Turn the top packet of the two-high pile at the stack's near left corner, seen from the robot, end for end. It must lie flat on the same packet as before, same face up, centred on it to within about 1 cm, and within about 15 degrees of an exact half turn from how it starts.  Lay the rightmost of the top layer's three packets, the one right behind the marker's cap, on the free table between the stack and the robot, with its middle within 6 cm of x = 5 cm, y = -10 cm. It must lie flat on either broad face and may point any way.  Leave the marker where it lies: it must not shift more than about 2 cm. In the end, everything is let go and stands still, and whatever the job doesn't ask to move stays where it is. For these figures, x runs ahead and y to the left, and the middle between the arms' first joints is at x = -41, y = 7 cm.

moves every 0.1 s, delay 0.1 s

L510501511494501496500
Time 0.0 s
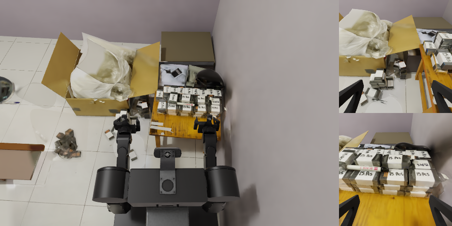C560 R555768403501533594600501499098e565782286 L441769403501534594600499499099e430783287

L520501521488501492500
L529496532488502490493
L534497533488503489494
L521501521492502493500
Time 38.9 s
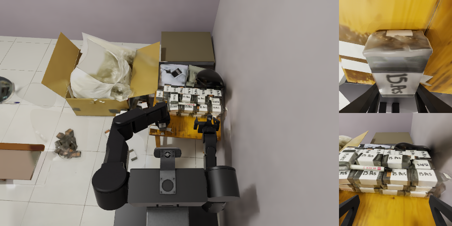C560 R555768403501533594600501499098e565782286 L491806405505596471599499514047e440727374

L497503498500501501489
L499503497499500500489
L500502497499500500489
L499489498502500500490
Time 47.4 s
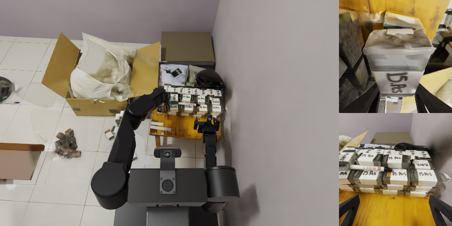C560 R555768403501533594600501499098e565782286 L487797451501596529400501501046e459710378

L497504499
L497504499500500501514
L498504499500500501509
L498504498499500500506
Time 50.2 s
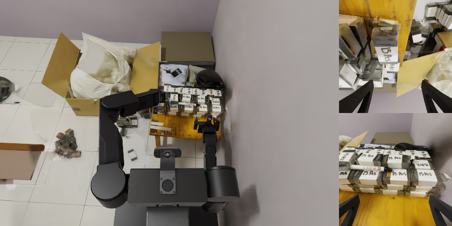C560 R555768403501533594600501499098e565782286 L481778441500591540400500502069e433696379

hold
hold
R502500504497504506500
R504500508495509512500
R502496514496511515500
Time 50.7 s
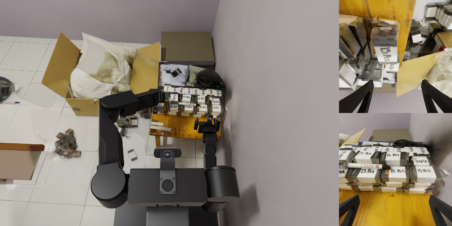C560 R556769403503537593600504495098e563783288 L481778441500591540400500502069e433696379

R501498515496511515500
R503502514495511515500
R503502513495511515500e486499524
R501501515496511515495e490498526
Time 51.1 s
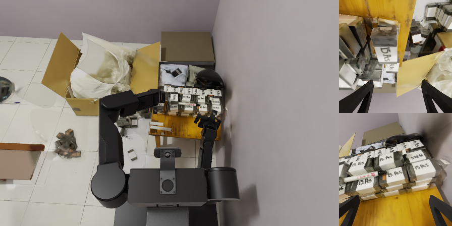C560 R559768407510544589594524477098e553784296 L481778441500591540400500502069e433696379

R499501517496509513495
R498501518496511514495
R498502518496512515500
R498502518495512514500e493493532
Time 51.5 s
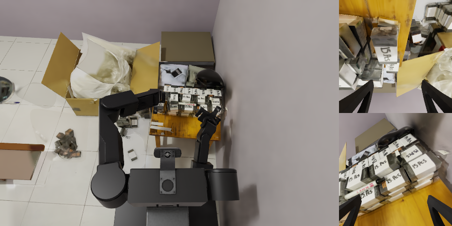C560 R560768413515551584583540461093e548782307 L481778441500591540400500502069e433696379

R501503519495513512500e501491533
R498501522495511508500
R501501522493513508500
R495503523492513510494e495484540
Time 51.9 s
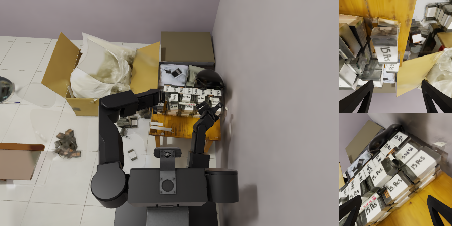C560 R562768419523560577565549442093e544779320 L481778441500591540400500502069e433696379

R491505524492513511494e499481541
R494506524492512508495
R500506523492514508500
R497509522492515511500e496477537
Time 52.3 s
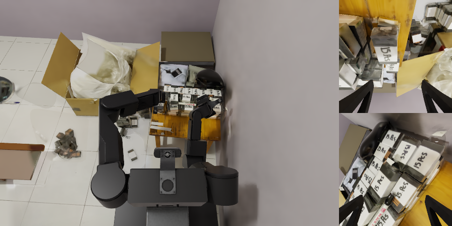C560 R562769427529571565544551426087e542772335 L481778441500591540400500502069e433696379

R490510522493514512500e496475535
R494506515495506505500
R497506512496506505495
R497509510496509507495
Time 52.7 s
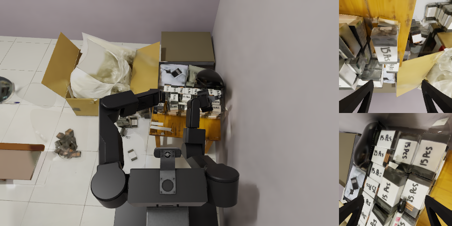C560 R561770434531578555524550417085e540763347 L481778441500591540400500502069e433696379

R492508513496508509500
R490502510498503506500
R492505507497503505500
R494507505497505505500
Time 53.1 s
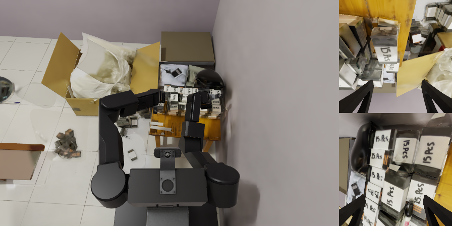C560 R561772438530581549511548413082e537758352 L481778441500591540400500502069e433696379

R491506508497504506500
R490502509499504506500e493487511
R491504508498505506500
R494504505498503504500
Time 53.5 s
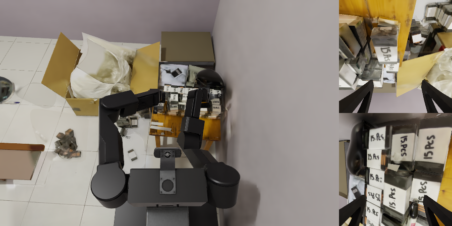C560 R561773440529584545501547412082e535755355 L481778441500591540400500502069e433696379

R491502504499500504500
R492502502
R493502501
R492501501
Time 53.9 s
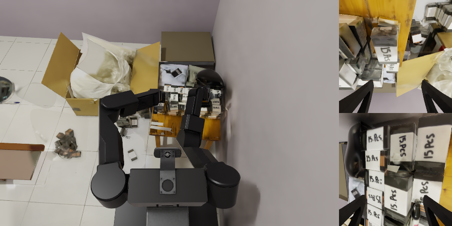C560 R561774441528586544498546411082e534753357 L481778441500591540400500502069e433696379

R493500501
R493500501
R494500501
R497500501
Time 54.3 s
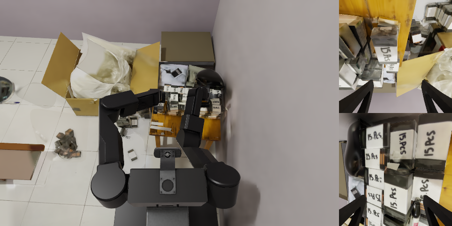C560 R560774441527586544498546411082e534753357 L481778441500591540400500502069e433696379

hold
hold
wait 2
R503506503493500499500
R506511507487500499500
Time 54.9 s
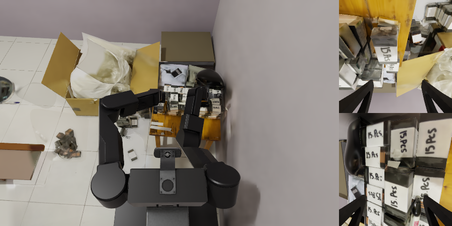C560 R559775442527587542498544410082e534751358 L481778441500591540400500502069e433696379

R511514510484500498500
R519517507483502498500
R516519501486502499500
R508517499489500500500
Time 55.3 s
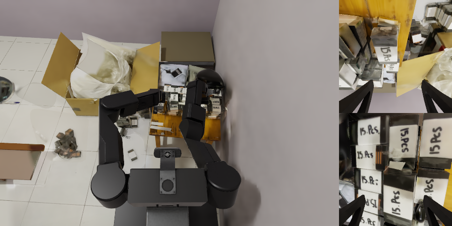C560 R560778446528592526499527404082e537741366 L481778441500591540400500502069e433696379

R507517498492500499500
R509518497492501499500
R511511498495501499488
R509506499498501501488
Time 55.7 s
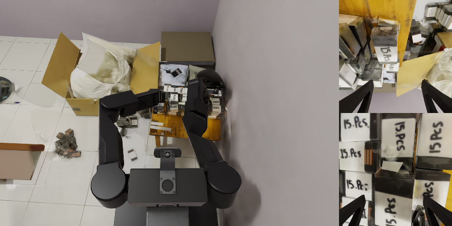C560 R559784445529594515499516401079e539735370 L481778441500591540400500502069e433696379

R511504499500501499483
R511503499500501500490
R512501498500502499495
R513501498
